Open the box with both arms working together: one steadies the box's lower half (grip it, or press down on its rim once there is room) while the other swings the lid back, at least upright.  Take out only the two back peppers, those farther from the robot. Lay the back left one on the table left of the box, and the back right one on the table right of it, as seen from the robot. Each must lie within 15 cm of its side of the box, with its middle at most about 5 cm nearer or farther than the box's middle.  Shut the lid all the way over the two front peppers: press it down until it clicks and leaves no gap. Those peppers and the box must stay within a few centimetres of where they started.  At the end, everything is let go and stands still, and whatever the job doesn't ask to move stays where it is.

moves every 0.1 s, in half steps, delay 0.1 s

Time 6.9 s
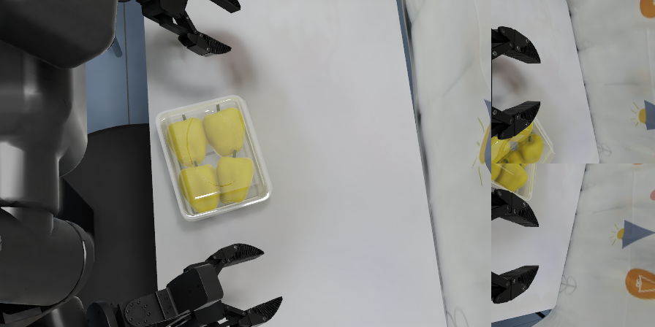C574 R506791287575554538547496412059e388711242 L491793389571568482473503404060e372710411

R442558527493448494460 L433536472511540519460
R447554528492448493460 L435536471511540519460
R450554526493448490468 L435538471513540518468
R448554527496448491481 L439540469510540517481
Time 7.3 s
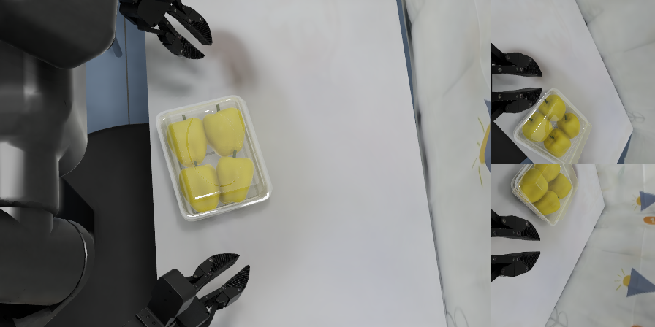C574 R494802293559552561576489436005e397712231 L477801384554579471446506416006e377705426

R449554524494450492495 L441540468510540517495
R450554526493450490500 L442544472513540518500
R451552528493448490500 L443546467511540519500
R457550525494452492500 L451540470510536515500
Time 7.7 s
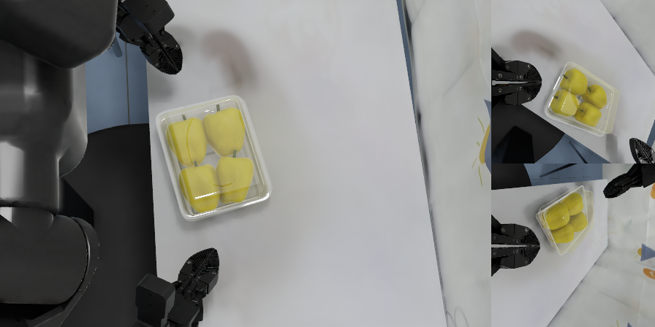C574 R483812299536552577593481469000e408718227 L465810378533588466424504435000e385706436

R462544522496456491500 L457534474509532514500
R470532516497468495500 L469524481507524510500
R483522510498478496500 L481516487503516505500
R492512506499488498500 L490508494501506502500
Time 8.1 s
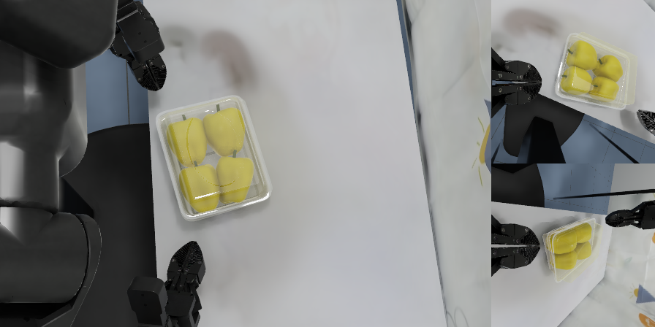C574 R476819303519552583597476493000e417723227 L459815374521591465414500450000e393710440

R498504501 L497504499
hold
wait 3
R501514521 L506508493
R504530540 L512518488
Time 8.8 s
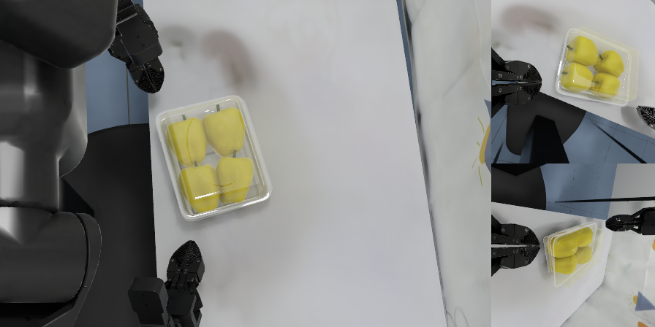C574 R476820304517553583597476495000e419725228 L459816374521592465413501450000e394712440

R507526548 L517524481
R509518542 L520528477
R506506537 L517522479
R505498533 L511514486500502500500
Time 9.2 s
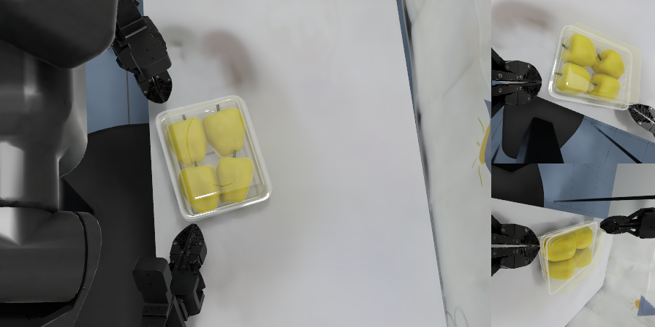C574 R477824311517553583597476495000e419729232 L462821370521592465413501450000e396717437

R507474523 L510510480
R505456515 L513508467
R509452505 L511508468
R510456502 L509512478
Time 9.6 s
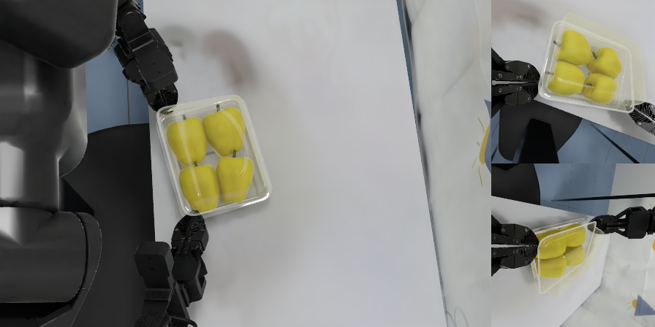C574 R478819316517553583597476495000e417728232 L464823366520592466413501451000e398722434

R507476501 L503516492
R503492501 L500516496
L499508498
L496506502
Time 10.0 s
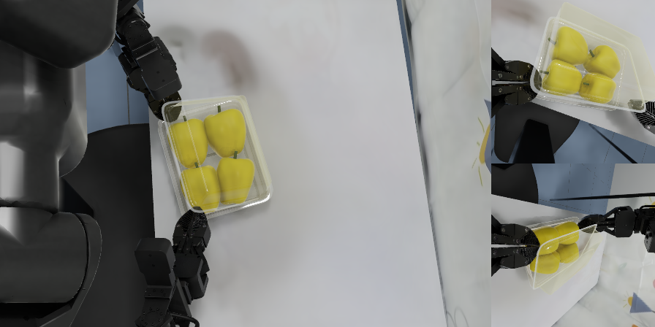C574 R479815316517552583597476495000e415725230 L465825363521591465413501451000e399724432

L495506503
L495506503
L495506504
L495506504
L495506504
L495506504
R511476504497502499500 L495504504
R521454508 L495502504
R541426516496498497500 L495502504
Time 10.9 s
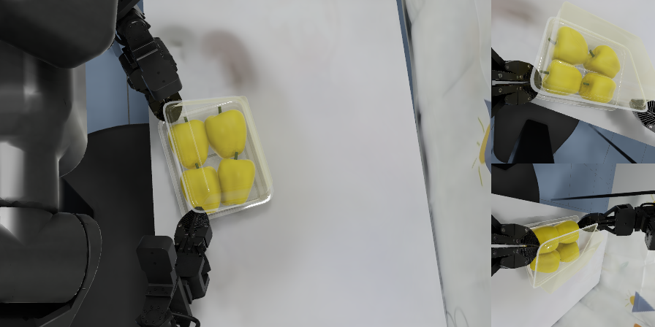C574 R481811317518554582597476494000e415724229 L466825363521591465413501451000e399724431

R555418518493496499500 L495504504
R574416525494498496500 L495504503
R584426527494498496500 L495504504
R596442530494498496500 L495504504
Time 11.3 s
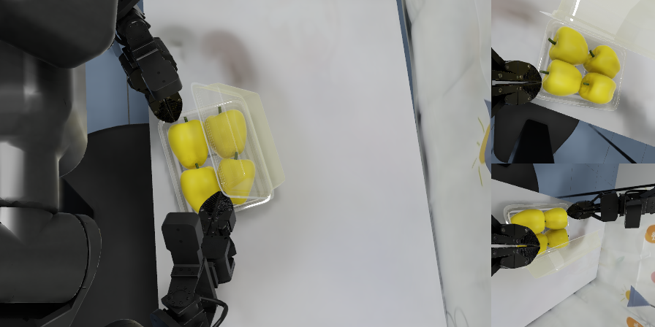C574 R493797320516559579597477498000e418724228 L466825363521591465413501451000e399724431

R605454534493498494500 L495504504
R606474536494498496500 L495504504
R608484537494498496500 L495504504
R599502531494498496500 L495504504
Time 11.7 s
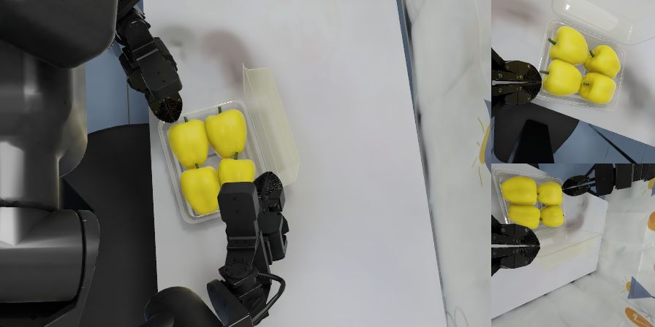C574 R511791326516562577597476500000e429731232 L466825363521591465413501451000e399724432

R586508528496498495500 L495504504
R555514518496498500540 L494478507498502501500
R532512511494500501540 L495452509496504500500
R479524503486504509540 L527442505495506498540
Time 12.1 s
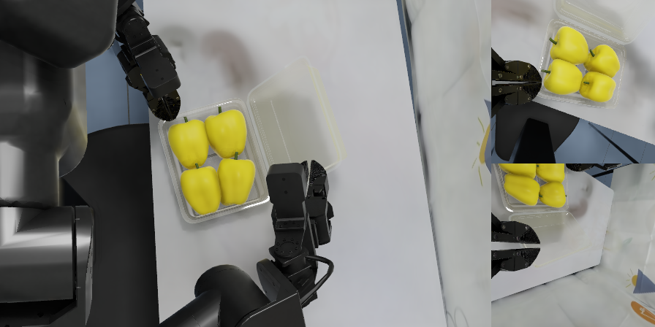C574 R526793330516566574597475501026e440737238 L465821364520591463412500452000e400723433

R437532499481508516540 L555446503494508496540
R402538502479508521536 L588452503493508494540
R389542499476510525524 L602460505491508495540
R392540500476510525511 L588470503493506494540
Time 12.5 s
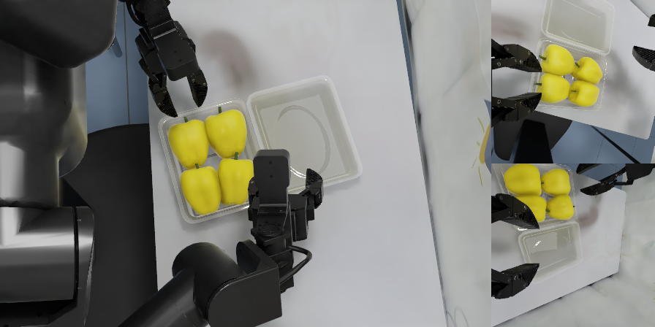C574 R511802328511579560599488496070e436738240 L478811363518588457410498458049e405723437

R400536503479508521500 L561482507497504495531
R427524506485506516500 L525492501499502498517
R448516507492504511500 L510496502500500500507
R478506504
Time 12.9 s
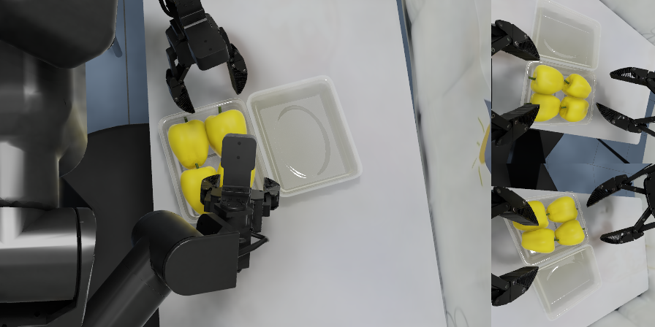C574 R496807327505587550600499491072e432738242 L486809364520587456409500459080e411726438

R489502505
R499500503
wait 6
R502516514 L510512484
R504532527 L520526468499502498500
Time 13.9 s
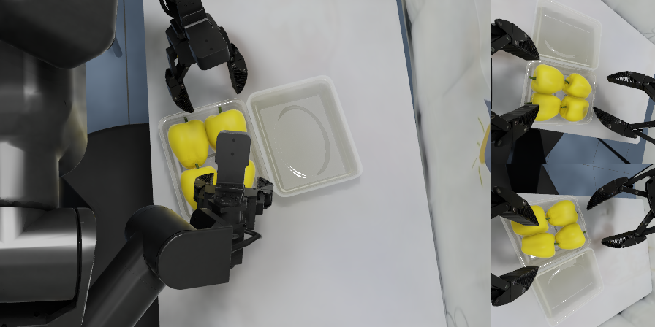C574 R495808328504587549600500491072e431739243 L486809364519587456409499459080e412727437

R505544538501502502500 L527538454
R505550539 L531542450499504498500
R504544527 L524538462
R502538513 L513536481
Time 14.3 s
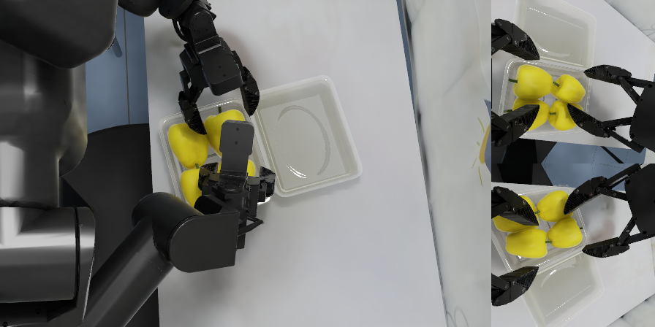C574 R496816335505587550600500490072e432742249 L492816356520587455408500460080e417733431

R504532503 L504534494
R502528499 L502532499
R501524497 L501526502
R503524496 L500524500
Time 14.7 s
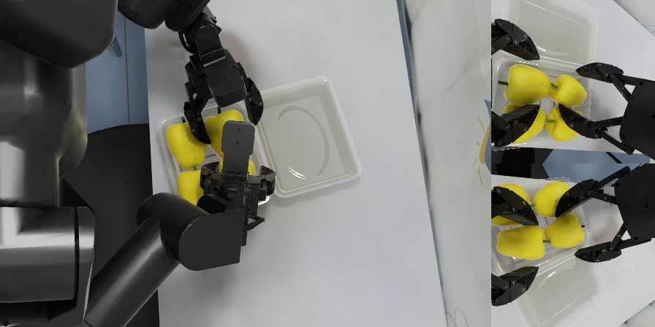C574 R496822337505586550600500491072e433743251 L493822354520587454408500461080e418736428

R500516496498502501460 L499516503500500500460
R499510494498502501460 L497510504500500500460
R498508492498502501460 L496508506502500499460
R498508492498500501460 L497508508503498501460
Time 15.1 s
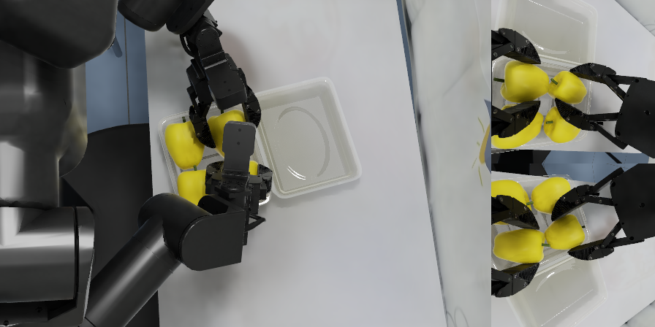C574 R496824337505586550600500490059e433743252 L493824353520586453408500461067e419736427

R498506492498500501460 L497508508503498501460
R500506491498500501460 L497508508503498501460
R500508491 L497508508
R498508492 L497508508
R498506492 L497508508
R500506491 L497508508
R500506491 L497508508
R498508492 L497508508
R498508492 L497508508
R500506491 L497508508
R500486491 L497488508
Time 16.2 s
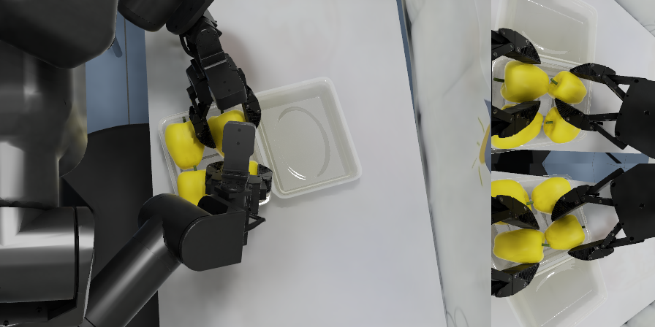C574 R496824337505586551600500491059e433743252 L493824353520586453408500461067e418736428

R498466492 L497466508
R502438495 L499438507
R502422495 L500422509
R502436471 L488438530
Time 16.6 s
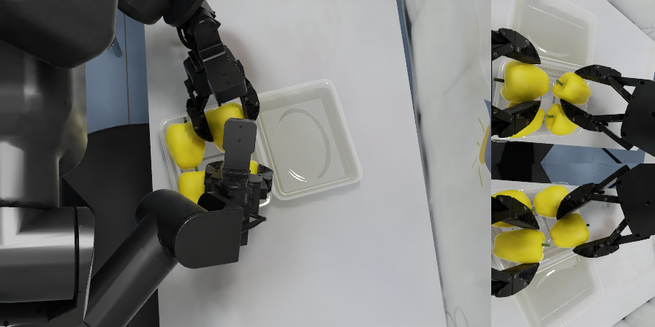C574 R496813335504587549599501490059e433741248 L492813354519587454408499460067e417733431

R499456447 L477458549
R498482406 L456484580
R497494386 L447494598
R498506375 L441508610
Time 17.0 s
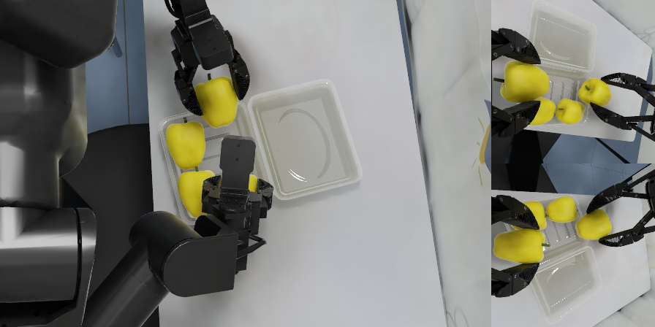C574 R496807320504586550600500491059e430736238 L485808368520586453408500461067e410722440

R497508382 L441510605
R498536412 L456540580
R501564437 L471566556
R497572466 L485572529
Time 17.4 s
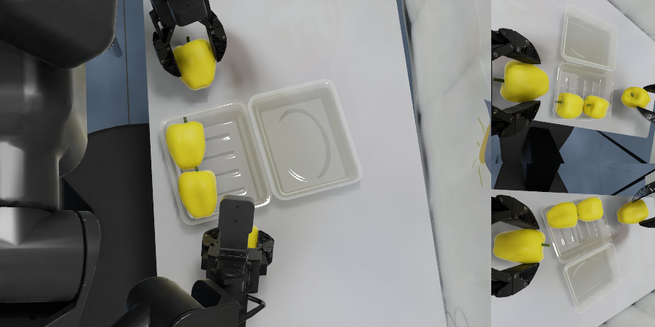C574 R496814303505586550600499491059e425728229 L477814384520586454408500461067e403711446

R500568480 L492568515
R499550494 L500550504
R499534498 L499536503
R500516500500500500527 L502516499502500499528
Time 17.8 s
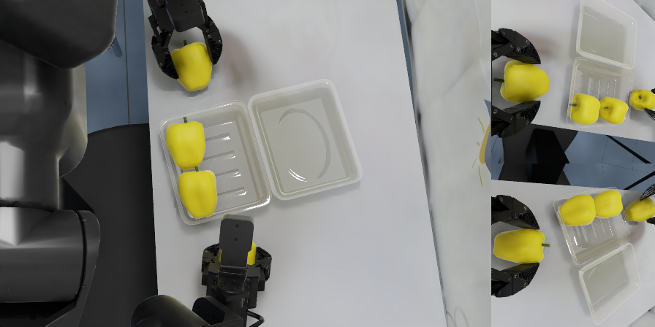C574 R496824301505587550600500491059e426730230 L476824385520586454408500460067e404715444

R500508500498502501527 L500508500502500499528
R496506497499502503523 L495506504502500499524
R500500500501500502510 L498502501500500500510
R501500497
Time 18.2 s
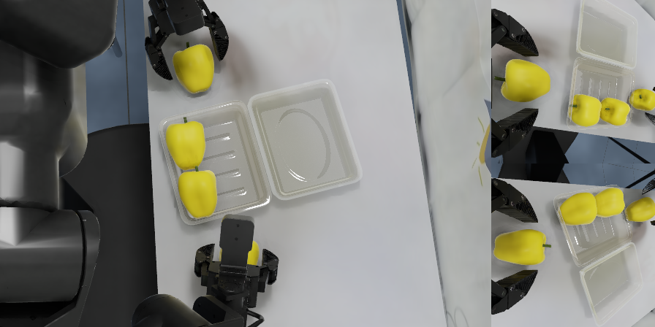C574 R496825301505587549599500490084e426730231 L476825385520587454408501460092e404716444

hold
hold
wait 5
R500472500 L500474500498500496500
R500444500499498498500 L502448499498498492500
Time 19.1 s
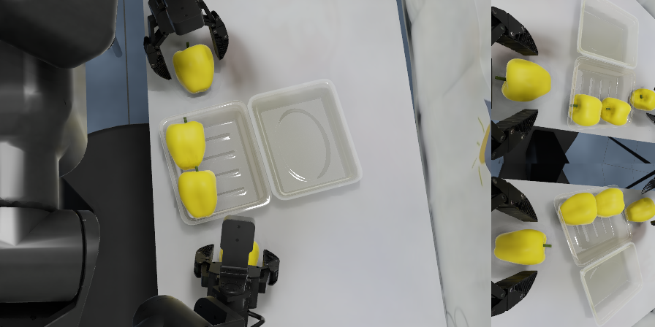C574 R496824300504587549599501490085e426730230 L476825385520587454408500460094e403714444

R503422505 L504428500497496488500
R500416509500498500500 L503418501496496486500
R504444542500496500460 L529442504496496486460
R507474572501496497460 L555470505496496486460
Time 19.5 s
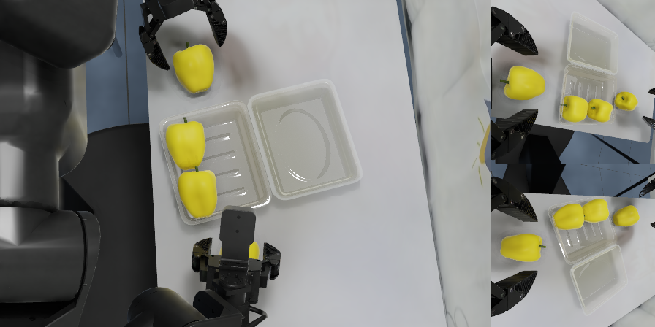C574 R496809302504588548600500491079e427729229 L478810385529583452410508458088e400708447

R504490611504496498460 L591490510496494482460
R506496625502496499460 L613500510495494480460
R505512628502494499460 L619516508495494480460
R505528617502494499464 L618528506495494480460
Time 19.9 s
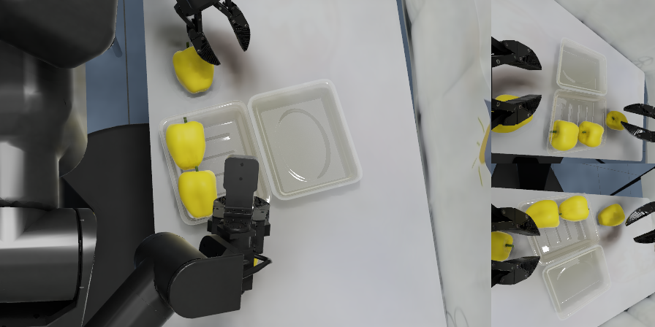C574 R497809322503587549600500494029e432736238 L496810387540578452413517454039e404713445

R500556580501498502479 L605552501493492481469
R499576549501500502494 L593570500493492481484
R496588524 L574580498494494483500
R493586519 L565578498497494484500
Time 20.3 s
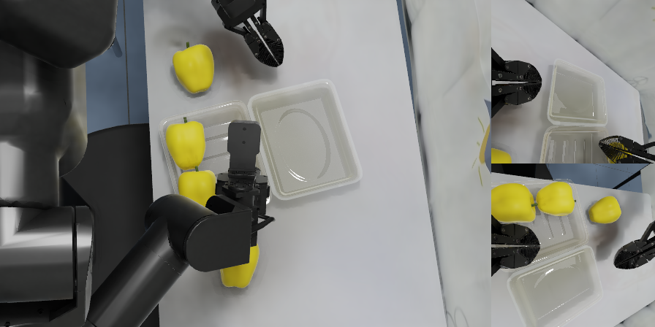C574 R498821336503587550600500495000e437743250 L516821387553569450418526449000e413728436

R496564511 L544560499498496490500
R496542506 L530540499497498495500
R500526504 L517518503
R497522504 L507504501
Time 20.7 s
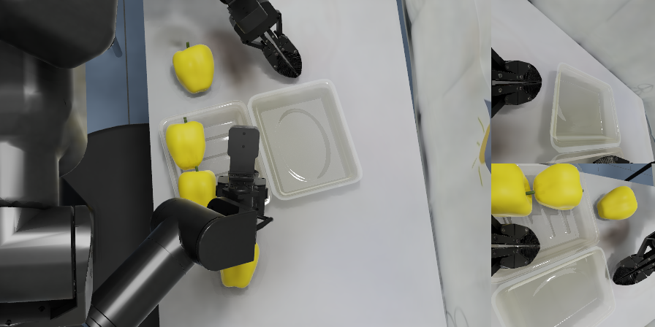C574 R498833338502587549600500495000e438744254 L524832387558564450421531447000e422736429

R497512504
R496506502
R497506499
R497506499
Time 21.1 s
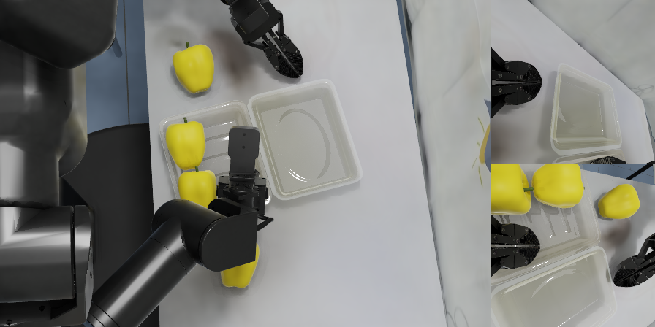C574 R498834339503587550600500495000e439744255 L525832387559564450421531447000e423736428

R495506498
R495506498
R495504498
R495504498
R495506498 L500500482500498500500
R495506498 L502498466
R495506498 L501498460
R495506498 L502500468
R495506498 L504490480
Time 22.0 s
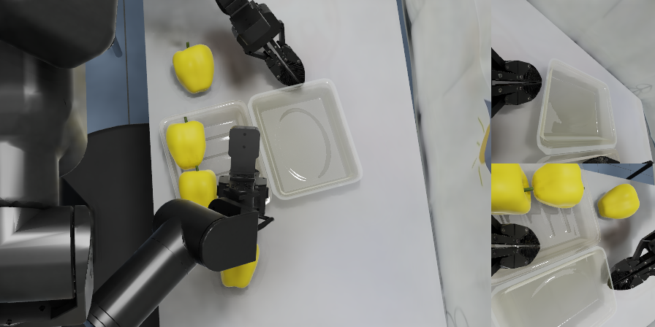C574 R498834339503587550600500495000e439744255 L525832382559564451422531446000e422737427

R495506498 L507476486498502501500
R495506498 L501452493496506506500
R495506498 L496434497495510509500
R494506496 L488418494494512507500
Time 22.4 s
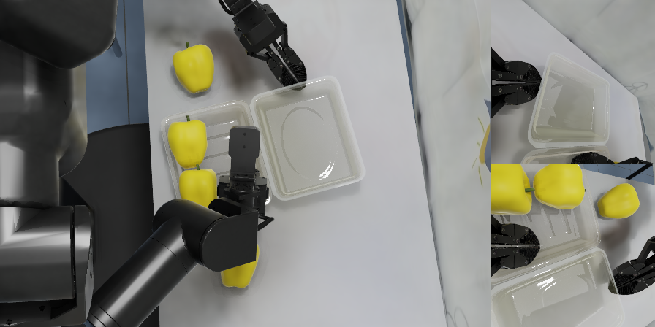C574 R498834339503586550600500495000e439744255 L525826379555565448419527448000e421736428

R494506496 L477416493494512510500
R495506498 L460420490494514512500
R495506498e507498492 L450424488494514510500
R495506498e509498491 L437438483494514510500
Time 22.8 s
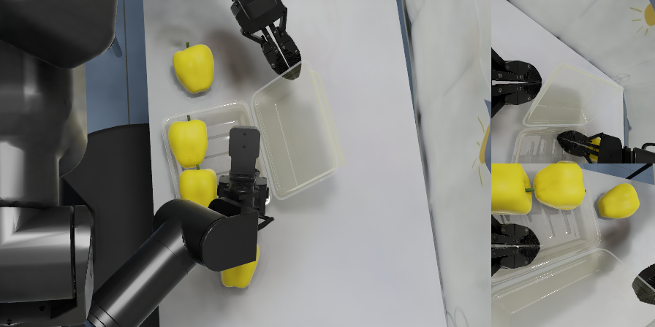C574 R498834339503586550600500495000e439744255 L520809377545566441413519455000e417729437

R494506496 L427450481494514512500
R493506494 L439468483496510511500
R493506494 L455480488496508506500
R494506496 L475490494
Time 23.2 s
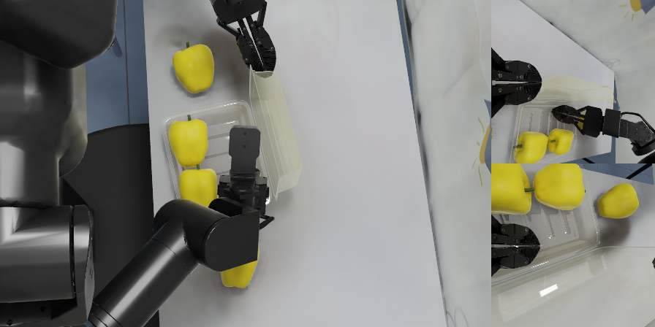C574 R499834339503586550600500495000e440744254 L507800374535567434408511462000e412721443

R494506496 L490496498
R494506496
R494506496
R494506496
R494506496
R494506496
R494506496
R490480485 L519492502501504506500
R488454475 L538484506502508513500
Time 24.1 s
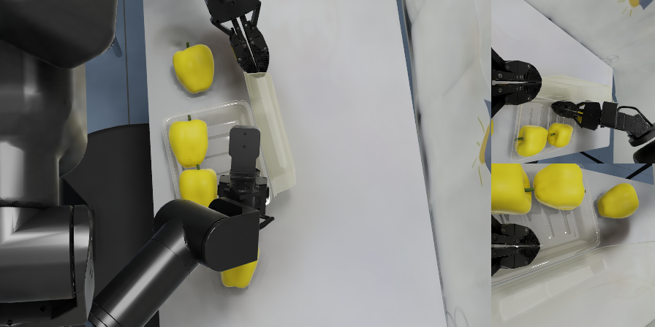C574 R498833338502587550600501495000e439743252 L505800373531567433407507464000e414721443

R488420461 L560474505503508512500
R489398450 L563476501504508514500
R492404426 L552484473503506507500
R491418411 L542492449
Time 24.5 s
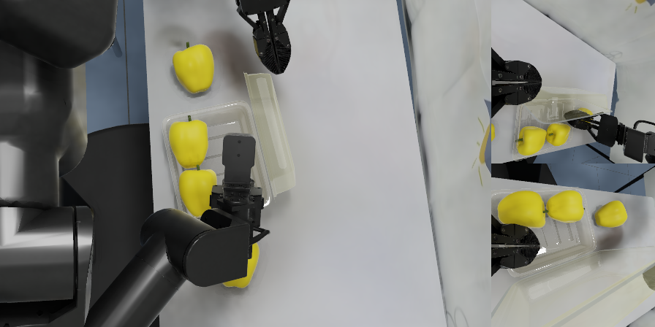C574 R495816328502587550600500495000e435737240 L516795372522572434405500469000e423725443

R490434394 L504494438
R490440390 L483488446
R485442399499500498540 L452486454
R480442410499500498540 L429486458
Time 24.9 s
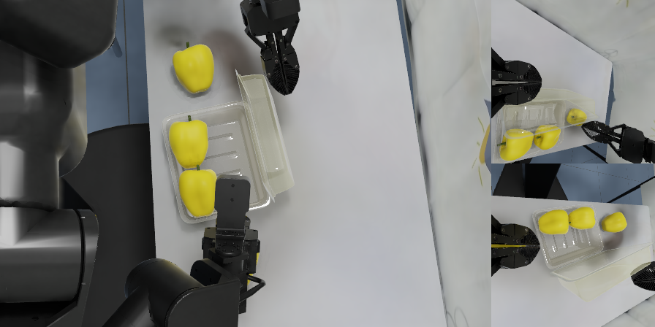C574 R493804309502587550600501495003e430727226 L515793362522571433405500469000e426728440

R478454440497500499540 L414496463
R483468459497500499540 L417506469
R489484485500500500540 L416520471
R497496493500500500540 L416530471
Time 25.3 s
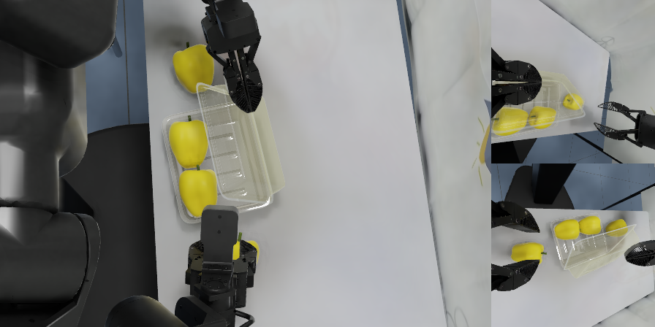C574 R490796297502587549600500495063e424716218 L497793354522571433405501469000e415725440

R498498501500500500540 L420542471
R498500501500500500529 L425548473
R498500501500500500517 L437552479
R498500501500500500507 L444552480
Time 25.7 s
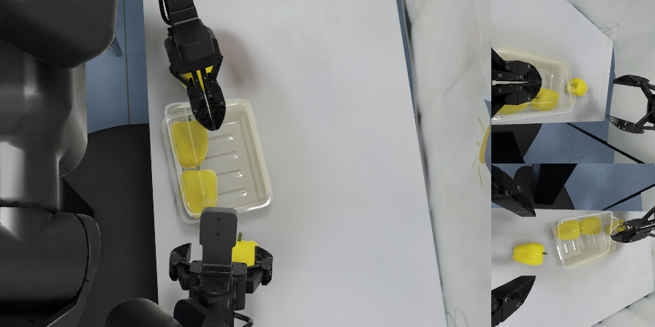C574 R490796297502587549600500495101e424715217 L484800349522571433405501470000e408723440

L465542486
L477532489
L489526492
L491526491
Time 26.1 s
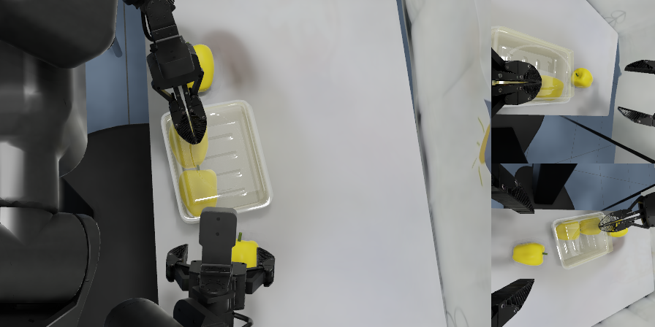C574 R490796297502587549600500495106e423715217 L477808346521571433405500470000e405723437

L494524492
L494524492
L500514496
L500508500
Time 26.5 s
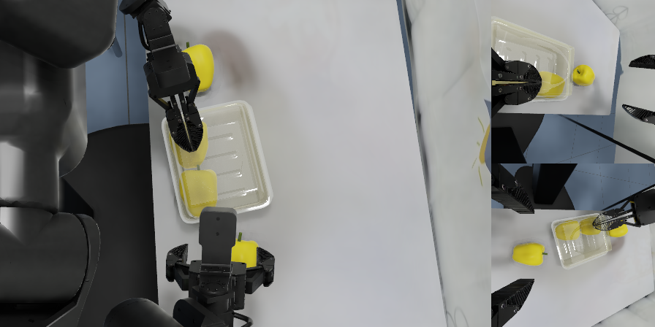C574 R490796297502587549600500495106e423715217 L476811343521571432405500470000e405725435

L500508504
L500508504
L500508504
L500508504
L500506504
L500506504
L500486504502498499540
L499466507502498499540
L494458525500500500540
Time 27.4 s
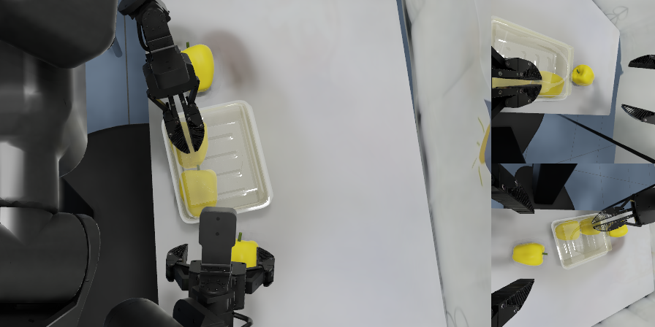C574 R490796297502587549600500495106e423715217 L476810344522571433405500469017e404724436

L491460542500500500540
L480470574502500499540
L473472592499500498540
L469482599502500499540
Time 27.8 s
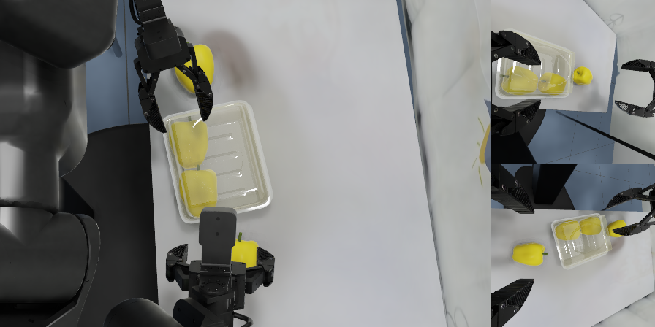C574 R490796297502587549600500495106e423715217 L473802354522570432405500469069e403713444

L472484591503500501530
L478490566503500501518
L487496546502500499507
L492498521
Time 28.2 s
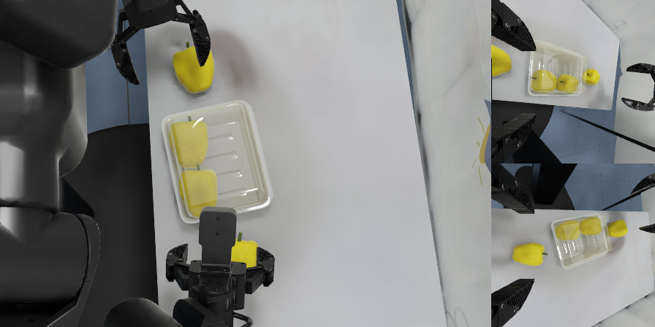C574 R490796297502587549600500495106e423715217 L467798370522570432405500469106e403698454

L501500511
hold
hold
hold
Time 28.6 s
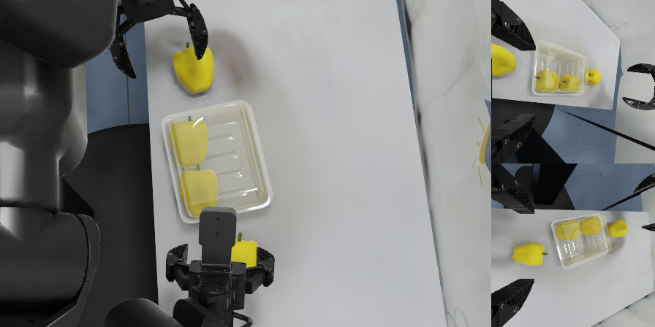C574 R490796297502587549600500495106e423715217 L467798371522571433405500469106e403696454

hold
hold
hold
hold
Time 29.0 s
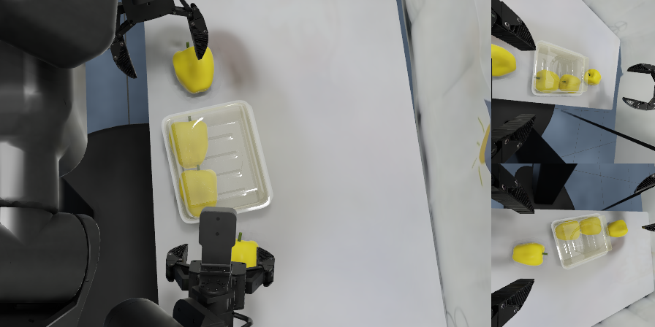C574 R490796297502587549600500495106e423715217 L467798371522571433405500469106e403696454

hold
hold
hold
hold
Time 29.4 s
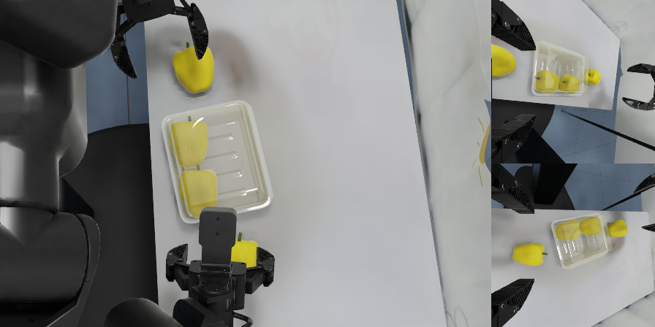C574 R490796297502587549600500495106e423715217 L468798371522571433405500469106e403696454

hold
hold
hold
hold
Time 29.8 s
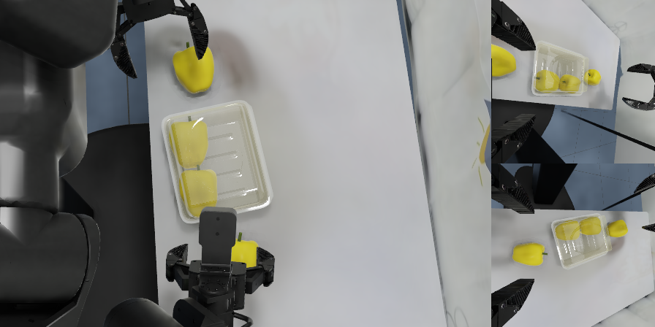C574 R490796297502587549600500495106e423715217 L468798371522571433405500469106e403696454

done
